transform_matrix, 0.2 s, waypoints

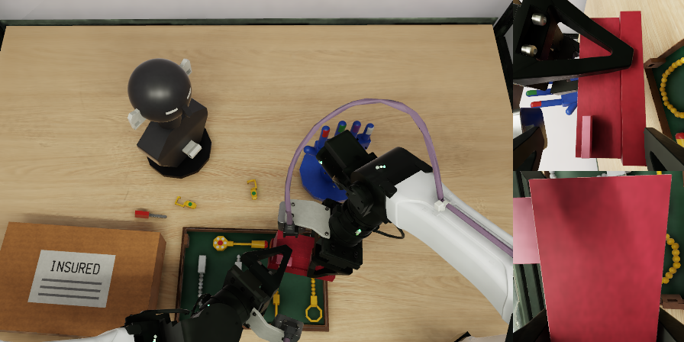R 184 -104 112, -26 39 -89, 93 -14 -33, 49. L 166 -42 143, 66 -68 -32, -26 19 -95, 69. Camera 6 -1 871, 40 -1 -92, -1 -100 1
right matrix: 0.257 0.932 -0.256 0.184 0.910 -0.144 0.389 -0.104 0.325 -0.333 -0.885 0.112; gripper: 0.049
left matrix: -0.705 -0.263 0.659 0.166 -0.707 0.190 -0.681 -0.042 0.054 -0.946 -0.320 0.143; gripper: 0.069

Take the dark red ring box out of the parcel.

right matrix: 0.257 0.933 -0.251 0.186 0.908 -0.144 0.394 -0.104 0.332 -0.329 -0.884 0.114; gripper: 0.040
left matrix: -0.694 -0.276 0.665 0.150 -0.719 0.214 -0.662 -0.008 0.040 -0.937 -0.347 0.150; gripper: 0.065
